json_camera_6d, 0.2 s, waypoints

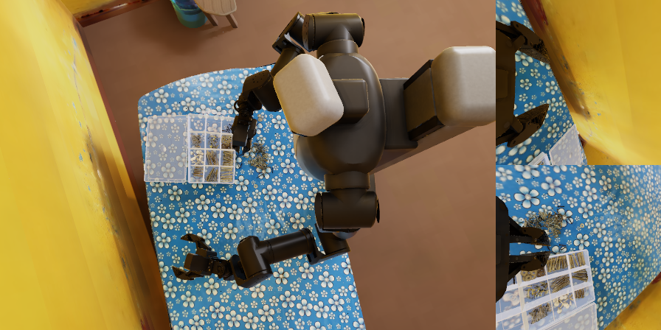R -27 -55 1407, -10 59 80, -98 -20 2, 11. L -253 305 1272, -80 -9 60, 25 -95 20, 92. Camera 1433, 0 -18 -98
{"right": {"position": [-0.027, -0.055, 1.407], "rotation": [-0.174, 0.784, -0.596, -0.980, -0.199, 0.024], "gripper": 0.011}, "left": {"position": [-0.253, 0.305, 1.272], "rotation": [-0.547, -0.306, -0.779, 0.252, -0.948, 0.196], "gripper": 0.092}}

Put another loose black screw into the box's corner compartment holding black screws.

{"right": {"position": [-0.017, -0.030, 1.416], "rotation": [-0.271, 0.744, -0.611, -0.953, -0.298, 0.060], "gripper": 0.011}, "left": {"position": [-0.253, 0.305, 1.272], "rotation": [-0.547, -0.306, -0.779, 0.252, -0.948, 0.196], "gripper": 0.092}}
